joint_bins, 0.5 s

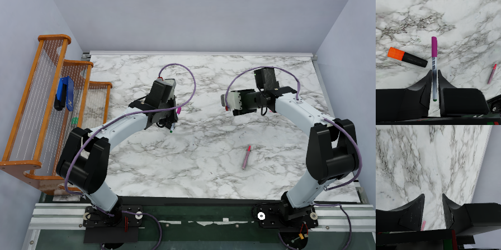R joints 14 96 67 -26 -27 -86, 404 -153 110, 36 57 -74, 84 14 52, 40. L joints -29 93 61 -18 1 -25, 350 95 90, 55 -32 -77, -15 -95 28, 11. Camera -165 39 951, 49 0 -87, 0 -100 0

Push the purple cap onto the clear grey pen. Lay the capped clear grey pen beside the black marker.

105 147 156 91 128 125 138 106 132 135 98 58 66 0
